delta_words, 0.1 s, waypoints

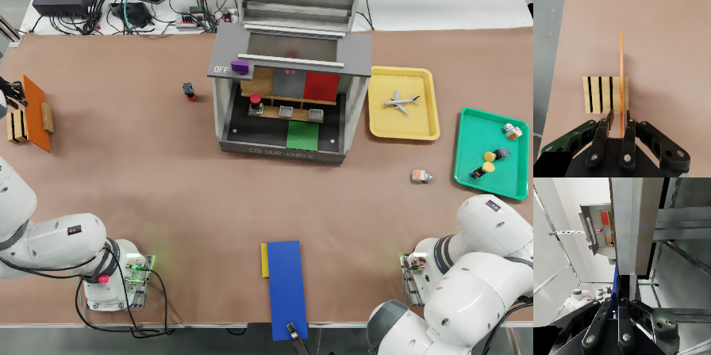R 63 1041 -122, -47 -6 88, -1 100 6, 5. L -899 899 617, -1 100 1, 94 0 33, 26. Camera 1042, -1 94 35, 100 1 0

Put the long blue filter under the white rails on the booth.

R right 1 up 61 near 1 tipaway 0 close 5 L near 1 tipleft 1
